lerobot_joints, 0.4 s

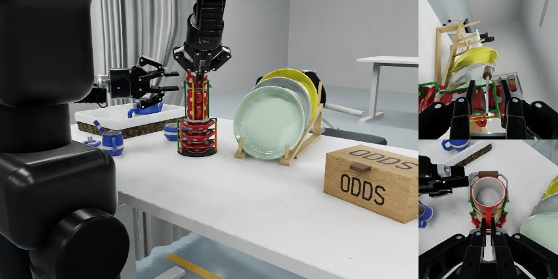R joints 75 -22 -6 94 96 -22 22, 395 1 199, 41 50 -76, 77 -64 -1, 9. L joints -3 10 -63 -68 -97 6 27, 417 110 180, 84 -54 0, -11 -16 98, 35. Camera -315 -654 304, 73 64 -26, 66 -75 0
{"right_j1.pos": 75.0, "right_j2.pos": -21.6, "right_j3.pos": -5.6, "right_j4.pos": 93.7, "right_j5.pos": 95.8, "right_j6.pos": -22.3, "right_j7.pos": 22.2, "right_grip.pos": 10, "left_j1.pos": -2.6, "left_j2.pos": 9.8, "left_j3.pos": -62.8, "left_j4.pos": -68.4, "left_j5.pos": -97.3, "left_j6.pos": 5.6, "left_j7.pos": 27.2, "left_grip.pos": 40}

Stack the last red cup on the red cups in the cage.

{"right_j1.pos": 73.9, "right_j2.pos": -20.3, "right_j3.pos": -6.5, "right_j4.pos": 91.5, "right_j5.pos": 94.4, "right_j6.pos": -21.2, "right_j7.pos": 21.2, "right_grip.pos": 0, "left_j1.pos": -2.6, "left_j2.pos": 9.8, "left_j3.pos": -62.8, "left_j4.pos": -68.4, "left_j5.pos": -97.3, "left_j6.pos": 5.6, "left_j7.pos": 27.2, "left_grip.pos": 39}
